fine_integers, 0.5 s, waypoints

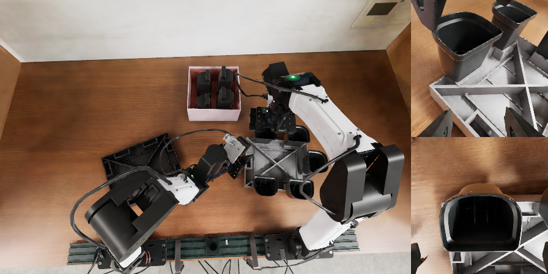R 354 -188 122, -2 -1 -100, -14 -99 1, 95. L 289 -114 84, 45 -79 -42, -79 -57 21, 42. Camera 66 22 794, 37 -1 -93, -4 -100 -1
35386,-18824,12244,31256,-2159,-233,9484,28867,-11436,8385,20354,-8746,11293,4236

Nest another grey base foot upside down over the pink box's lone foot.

35306,-18815,8020,31243,-2175,-489,9540,29327,-12004,4375,20343,-8611,11460,4153
